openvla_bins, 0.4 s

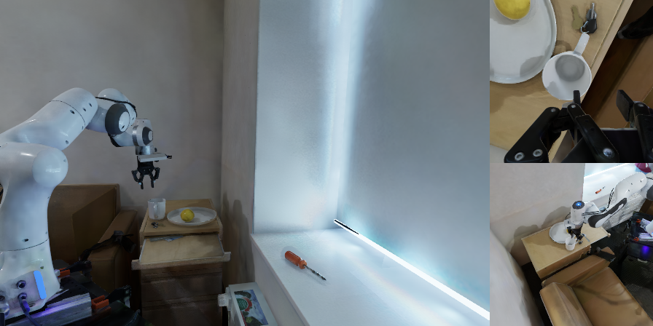R -504 122 1482, 3 99 16, -80 12 -58, 50. Camera 550, 2 -99 -13

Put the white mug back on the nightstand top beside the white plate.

done
